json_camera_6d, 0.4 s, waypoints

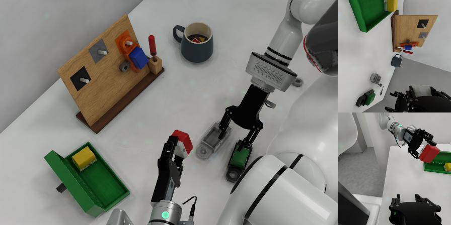R 145 61 1076, -41 85 33, -80 -51 32, 44. L 14 79 985, 24 -76 60, -26 -65 -72, 48. Camera 1079, 0 -50 -87
{"right": {"position": [0.145, 0.061, 1.076], "rotation": [-0.436, 0.131, -0.890, -0.799, -0.511, 0.316], "gripper": 0.044}, "left": {"position": [0.014, 0.079, 0.985], "rotation": [-0.935, -0.017, 0.354, -0.260, -0.645, -0.718], "gripper": 0.048}}

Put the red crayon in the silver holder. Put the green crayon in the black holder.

{"right": {"position": [0.125, 0.046, 1.050], "rotation": [-0.428, -0.169, -0.888, -0.718, -0.533, 0.448], "gripper": 0.045}, "left": {"position": [0.042, 0.062, 0.971], "rotation": [-0.821, -0.017, 0.571, -0.488, -0.498, -0.717], "gripper": 0.036}}
